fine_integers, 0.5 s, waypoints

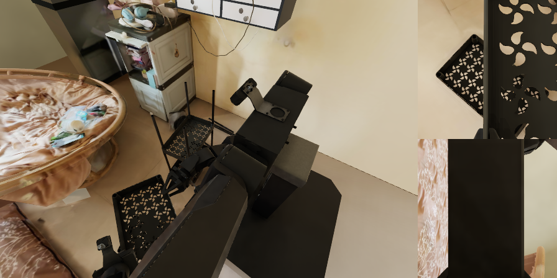R 226 275 449, 8 100 -1, 1 1 100, 38. L 200 492 455, 55 -31 -77, -49 -87 -1, 3. Camera -51 397 1097, 35 -52 -78, -83 -56 0
22577,27468,44887,979,22014,21698,3772,20002,49180,45504,27204,-7152,9716,288

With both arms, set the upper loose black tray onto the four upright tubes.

24742,14281,59459,3766,20315,20167,0,28511,35907,59991,25101,-10627,9158,0
